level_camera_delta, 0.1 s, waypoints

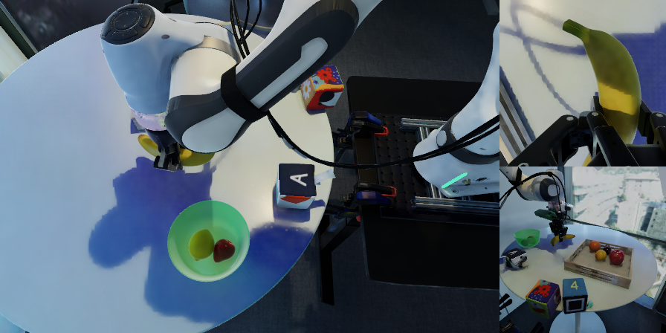R -144 610 329, 1 100 0, -19 0 -98, 35. Camera 676, 1 89 45, 100 -1 0

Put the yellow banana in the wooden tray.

R508495502500496500478
